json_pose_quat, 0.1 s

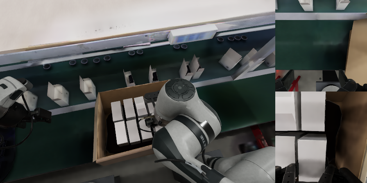R 248 -85 222, 0 0 -100, -1 -100 0, 49. L 323 388 342, 1 0 -100, 0 -100 0, 89. Camera 127 42 852, 44 -9 -89, -21 -98 0
{"right": {"position": [0.248, -0.085, 0.222], "rotation": [0.001, -1.000, 0.005, 0.002], "gripper": 0.049}, "left": {"position": [0.323, 0.388, 0.342], "rotation": [0.001, 1.000, -0.002, 0.005], "gripper": 0.089}}

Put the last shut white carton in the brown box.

{"right": {"position": [0.247, -0.086, 0.221], "rotation": [0.002, -1.000, 0.005, 0.000], "gripper": 0.048}, "left": {"position": [0.325, 0.390, 0.342], "rotation": [-0.003, 1.000, 0.001, 0.001]}}
